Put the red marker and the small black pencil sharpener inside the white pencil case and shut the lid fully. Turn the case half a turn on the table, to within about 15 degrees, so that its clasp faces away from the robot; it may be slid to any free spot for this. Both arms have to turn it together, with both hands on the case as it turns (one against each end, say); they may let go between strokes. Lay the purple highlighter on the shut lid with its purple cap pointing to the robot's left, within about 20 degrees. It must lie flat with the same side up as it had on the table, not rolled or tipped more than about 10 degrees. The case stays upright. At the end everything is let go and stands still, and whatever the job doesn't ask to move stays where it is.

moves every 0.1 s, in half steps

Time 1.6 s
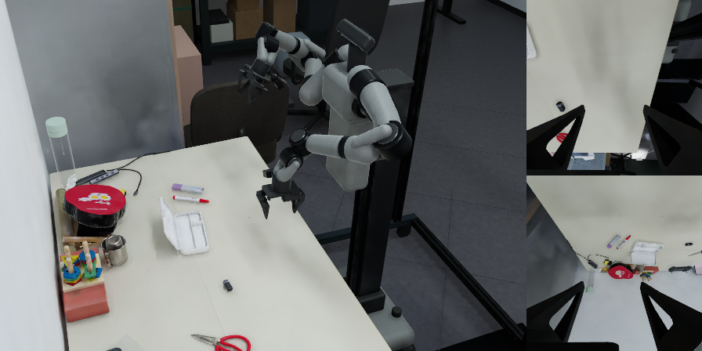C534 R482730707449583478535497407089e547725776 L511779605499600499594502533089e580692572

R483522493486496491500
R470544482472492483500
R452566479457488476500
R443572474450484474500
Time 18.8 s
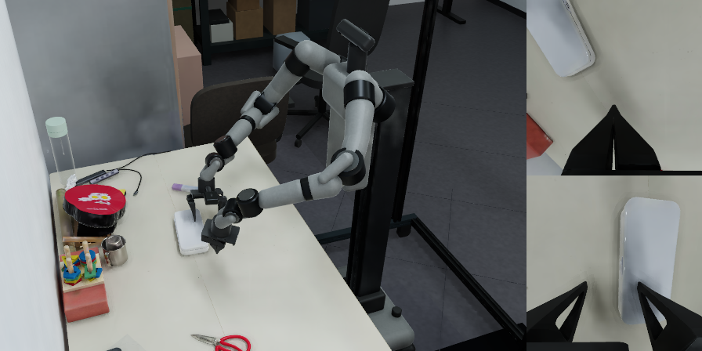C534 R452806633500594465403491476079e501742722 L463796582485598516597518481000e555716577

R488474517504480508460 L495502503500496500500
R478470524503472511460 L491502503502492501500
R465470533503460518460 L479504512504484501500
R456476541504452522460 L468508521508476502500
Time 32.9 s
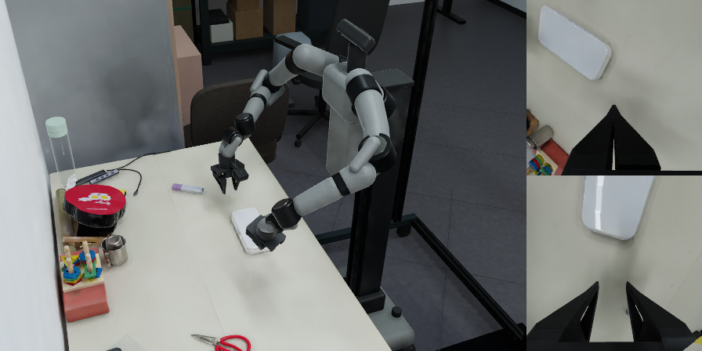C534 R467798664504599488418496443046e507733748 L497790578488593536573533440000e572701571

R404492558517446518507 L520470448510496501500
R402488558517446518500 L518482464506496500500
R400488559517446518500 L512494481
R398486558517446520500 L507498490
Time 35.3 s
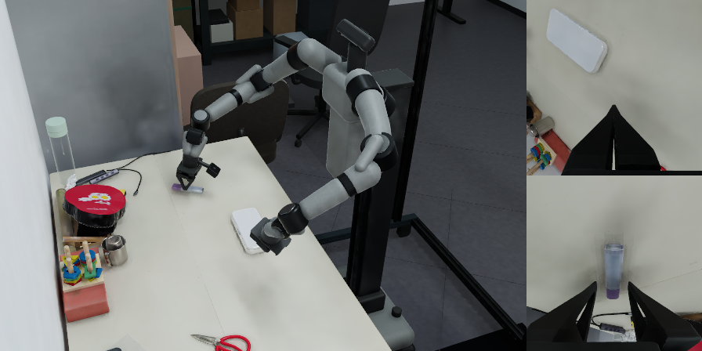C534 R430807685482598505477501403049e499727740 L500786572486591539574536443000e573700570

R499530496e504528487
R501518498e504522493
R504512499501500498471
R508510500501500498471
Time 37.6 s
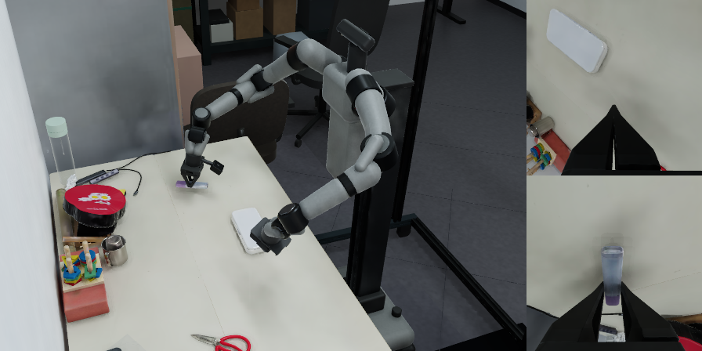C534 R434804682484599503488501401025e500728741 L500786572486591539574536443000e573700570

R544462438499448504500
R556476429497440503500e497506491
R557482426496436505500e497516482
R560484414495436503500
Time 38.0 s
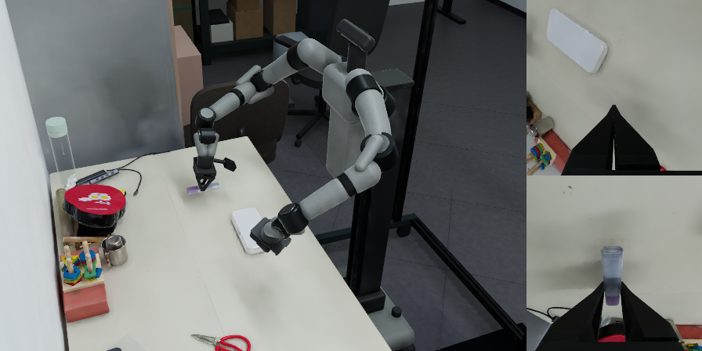C534 R446801670484599497530502405025e499728738 L500786572486591539574536443000e573700570

R562484417495436503500
R564482417497434503500
R560476416497434503500
R563478413495434503500e493524443
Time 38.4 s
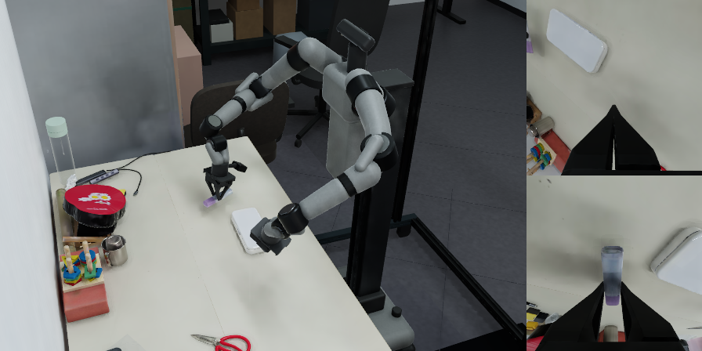C534 R459801658488599491566502425025e497731732 L500786572486591539574536443000e573700570

R563480411495436503500e498530439
R567484412494436500500
R569484415496436501500
R571484413494436498500e481458446
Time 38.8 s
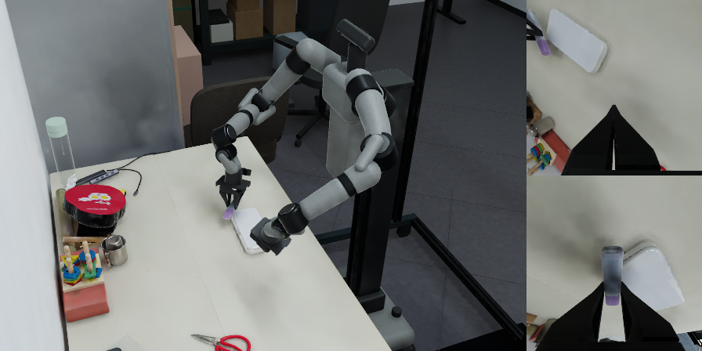C534 R476801641496599486595499468025e498737717 L500786572486591539574536443000e573700570

R569478415496434501500
R538468424494442506500
R525468432493450508500e476380430
R520476448496462507500
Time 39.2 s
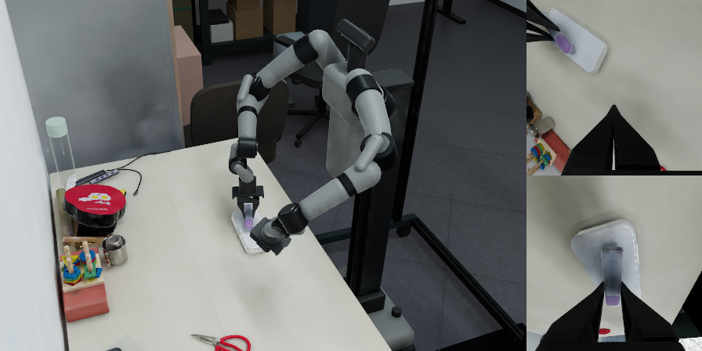C534 R487800629502599484600499506025e493719707 L500786572486591539574536443000e573700570

R514476460497474503500
R504482474495488503500
R499490489497494503500
R497490491
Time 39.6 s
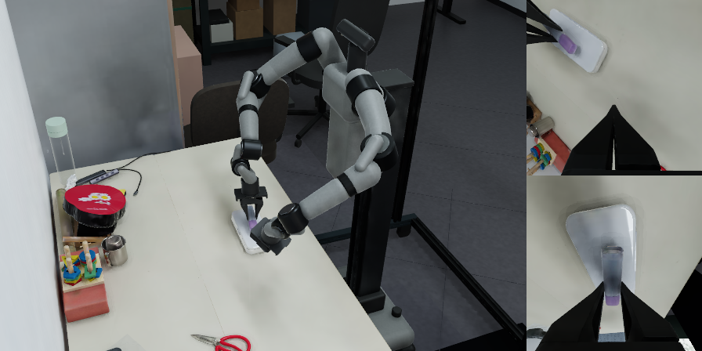C534 R489799625503599484599499514025e493714702 L500786572486591539574536443000e573700570

R496490492
R496492492
R496492492
R497494495
R501496498
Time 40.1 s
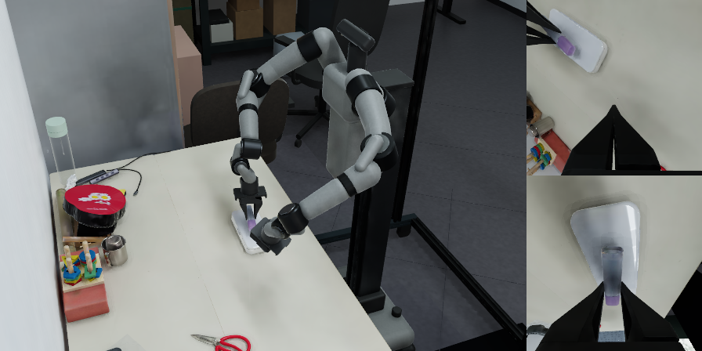C534 R488798624502598483599501514025e493713702 L500786572486591539574536443000e573700570

hold
hold
R502512501
R504524501
R503532503
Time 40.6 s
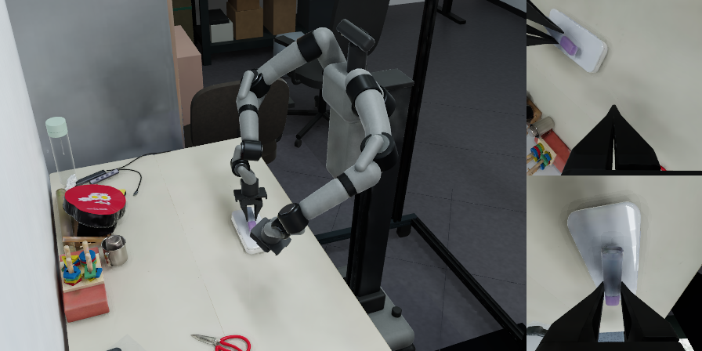C534 R489800625502598483599501515025e493713702 L500786572486591539574536443000e573700570

R504532499e503490482
R503522497e502480480
R501506496
R501504498500502500529
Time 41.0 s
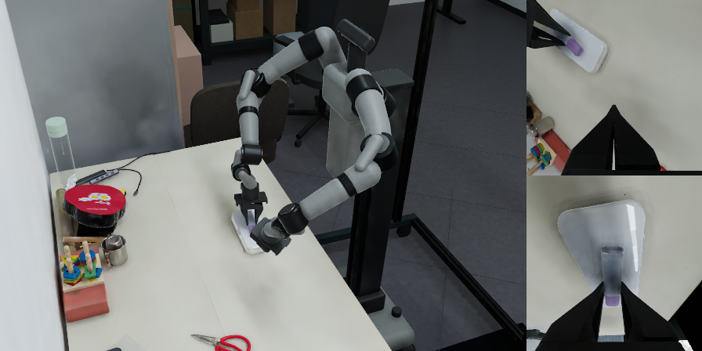C534 R489804625501598483599501515030e493712699 L500786572486591539574536443000e573700570

R502504501501502498529
R502504501501502498519
R504502499
R505502497
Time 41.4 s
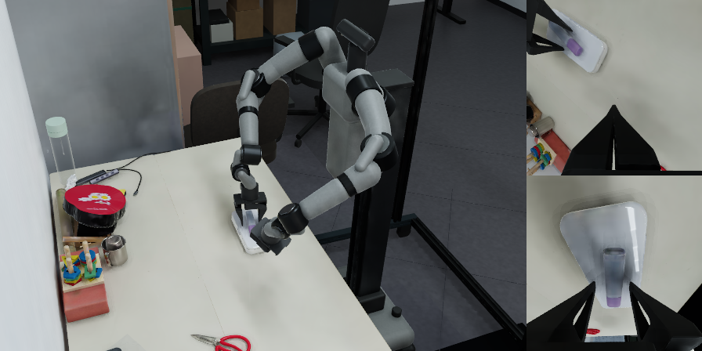C534 R488804625501598483599501515053e493712699 L500786572486591539574536443000e573700570

R505502497
hold
hold
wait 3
R500484500
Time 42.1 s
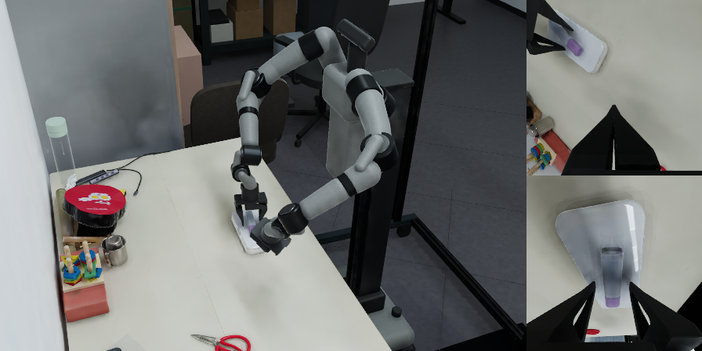C534 R489804625502598483599500514053e493711699 L500786572486591539574536443000e573700570

R499468502
R496444505
R489428507e498426508
R488428511e501418504
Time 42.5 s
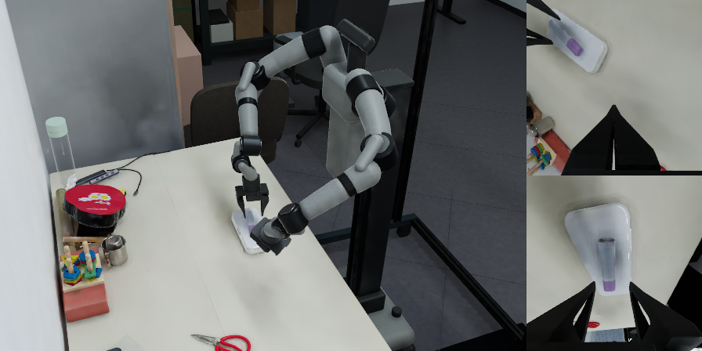C534 R491796625505598483599498514053e493705700 L500786572486591539574536443000e573700570

R486432510500498506500
R489450507
R493466508
R494480506
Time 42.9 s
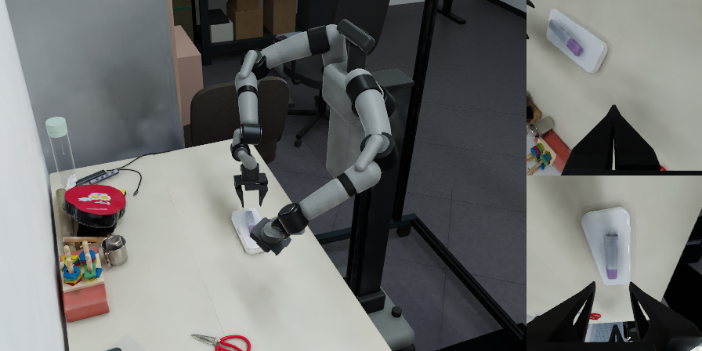C534 R489786626502598482599501515053e493696702 L500786572486591539574536443000e573700570

R496490505
R497494503
R499496504
R499496504
R499496502
R497496501
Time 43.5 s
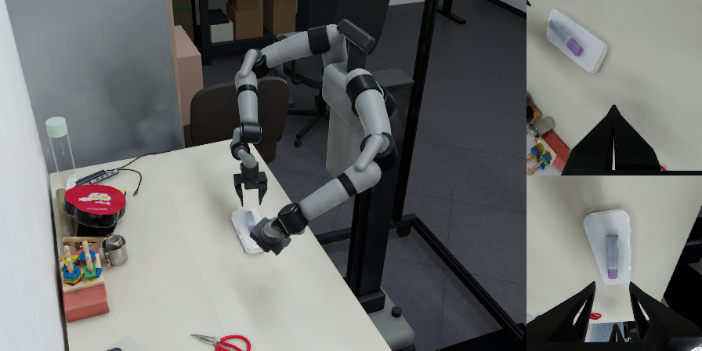C534 R489785627502598483599501515053e493695702 L500786572486591539574536443000e573700570

hold
hold
hold
hold
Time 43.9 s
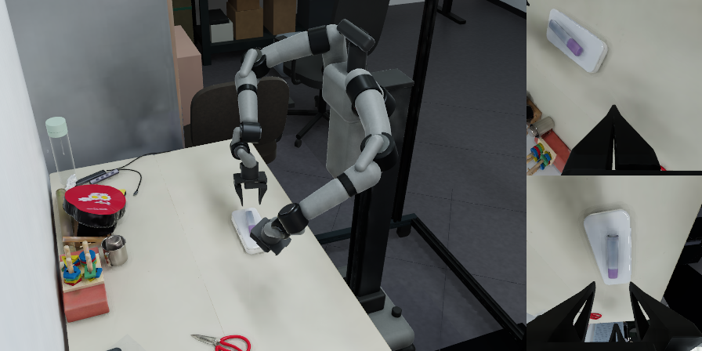C534 R489785627502598483599501515053e493695702 L500786572486591539574536443000e573700570

hold
hold
hold
hold
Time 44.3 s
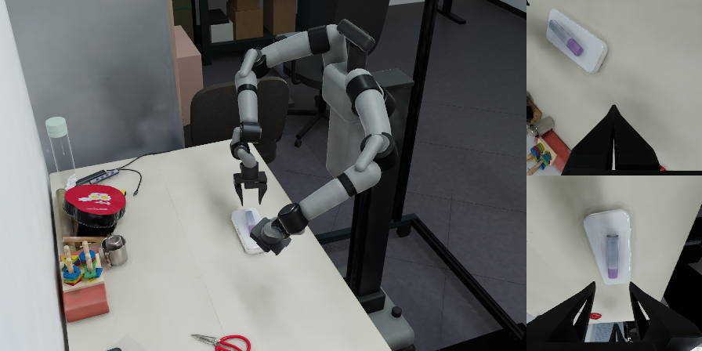C534 R489785627502598483599501515053e493695702 L500786572486591539574536443000e573700570

hold
hold
hold
hold
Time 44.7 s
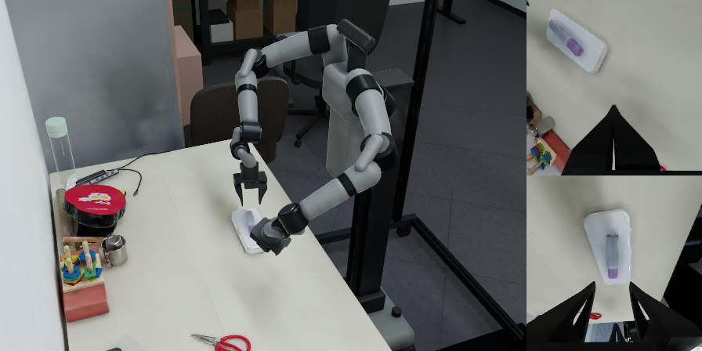C534 R489785627502598483599501515053e493695702 L500786572486591539574536443000e573700570

done
